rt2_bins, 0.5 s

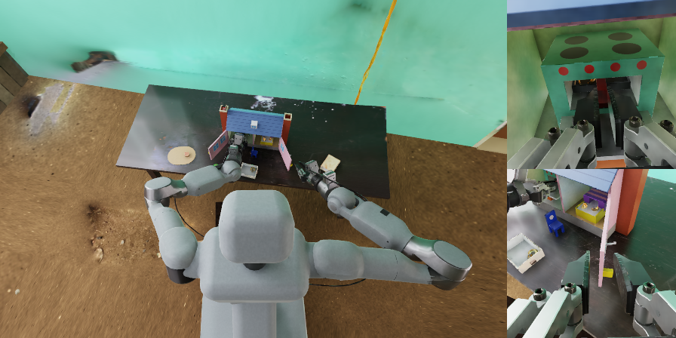R 455 -201 191, 78 38 -50, 44 -90 0, 23. L 734 58 62, 95 -15 -26, -16 -99 0, 8. Camera -142 7 1274, 47 -1 -88, 0 -100 1

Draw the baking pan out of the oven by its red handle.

0 128 128 128 128 128 128 195 122 129 128 128 129 128 255
